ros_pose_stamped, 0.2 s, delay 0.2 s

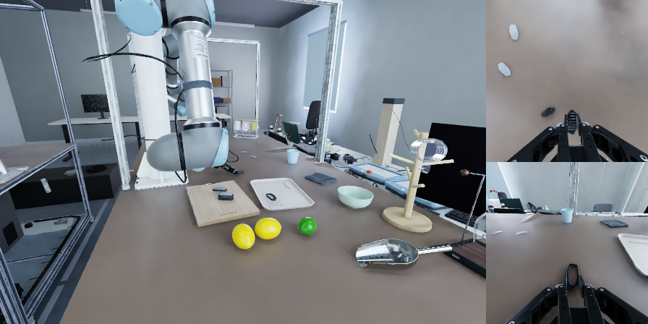R 383 -65 16, 81 12 -57, 14 -99 -1, 29. L 316 382 107, 0 0 -100, -91 -41 0, 21. Camera 49 -1247 464, 29 91 -31, 95 -31 0
right_pose: {position: {x: 0.3833, y: -0.0651, z: 0.0158}, orientation: {x: -0.885, y: -0.062, z: -0.461, w: 0.037}}
right_gripper: {position: 0.0291}
left_pose: {position: {x: 0.3156, y: 0.3817, z: 0.1072}, orientation: {x: -0.841, y: 0.541, z: -0.001, w: 0.000}}
left_gripper: {position: 0.0213}

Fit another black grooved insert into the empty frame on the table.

right_pose: {position: {x: 0.3831, y: -0.0650, z: 0.0159}, orientation: {x: -0.885, y: -0.062, z: -0.460, w: 0.037}}
right_gripper: {position: 0.0003}
left_pose: {position: {x: 0.3162, y: 0.3807, z: 0.1140}, orientation: {x: -0.841, y: 0.542, z: -0.002, w: 0.000}}
left_gripper: {position: 0.0000}
